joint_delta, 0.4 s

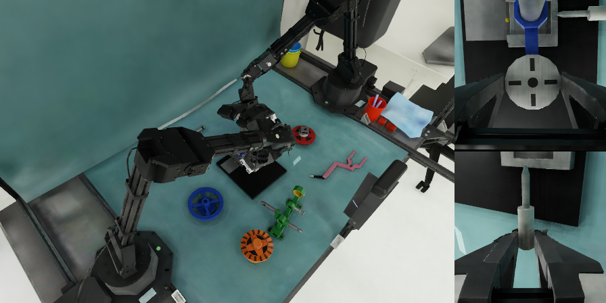R joints -23 20 19 34 60 -39, 59 -79 39, -47 14 -87, 88 -4 -48, 11. L joints -11 26 0 26 69 -108, -7 12 70, 41 -5 -91, -7 -100 2, 48. Camera -332 450 824, 43 -42 -80, -69 -72 0

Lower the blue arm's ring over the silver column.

R500500500500500500489 L498515504507491492485
